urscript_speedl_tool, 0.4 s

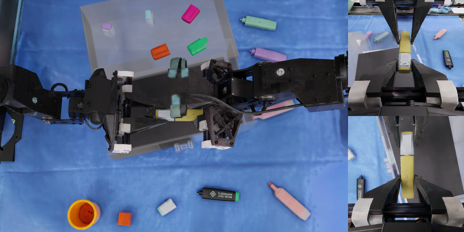R 24 651 161, -44 90 1, 1 0 100, 22. L -45 655 162, 96 28 0, 0 0 -100, 22. Camera 782, -3 97 24, 100 3 0

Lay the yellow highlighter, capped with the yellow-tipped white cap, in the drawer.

speedl(in_tool([0.011, 0.002, 0.003, 0.01, 0.05, 0.01]), a=5) # right
rq_move(255) # right
speedl(in_tool([0.003, 0.000, 0.007, 0.00, 0.00, 0.00]), a=5) # left
rq_move(255) # left
